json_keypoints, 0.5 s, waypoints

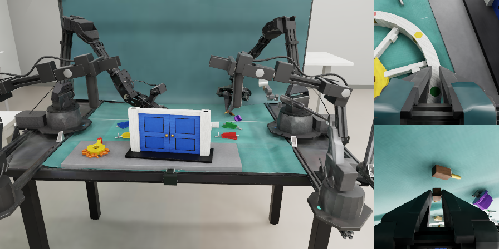R 200 -219 18, -50 28 -82, -51 -86 1, 10. L -101 16 32, -22 -79 -58, -96 27 0, 7. Camera -1175 -92 477, 93 4 -36, 5 -100 0
{"right": {"points": [259.9, -252.8, 116.4, 207.4, -205.7, 18.2, 192.1, -231.7, 18.5]}, "left": {"points": [-74.3, 110.0, 100.8, -113.9, 19.3, 31.6, -87.5, 11.9, 31.6]}}

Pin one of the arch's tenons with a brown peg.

{"right": {"points": [216.8, -232.3, 206.8, 187.6, -200.5, 94.4, 181.8, -219.6, 92.3]}, "left": {"points": [-73.0, 113.4, 93.8, -111.5, 24.4, 21.8, -85.4, 17.0, 22.1]}}
